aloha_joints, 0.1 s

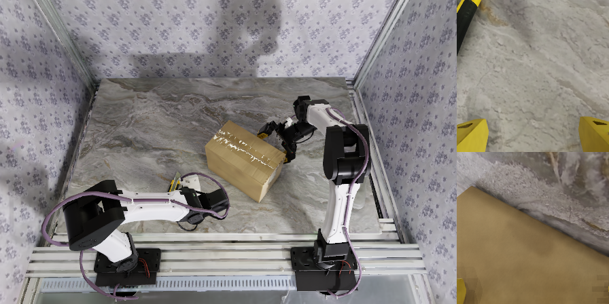R joints 5 121 88 -62 -46 30, 367 -153 71, -12 70 -70, -51 -65 -56, 93. L joints -68 91 43 -36 -29 -77, 180 106 26, 49 12 -87, 24 -97 0, 56. Camera -160 -5 957, 50 0 -86, -1 -100 0
[-1.179, 1.581, 0.752, -0.632, -0.511, -1.351, 0.60, 0.083, 2.113, 1.538, -1.079, -0.795, 0.531, 1.00]

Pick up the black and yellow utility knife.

[-1.123, 1.339, 0.650, -0.655, -0.469, -1.087, 0.60, 0.109, 2.067, 1.463, -1.024, -0.800, 0.573, 1.00]
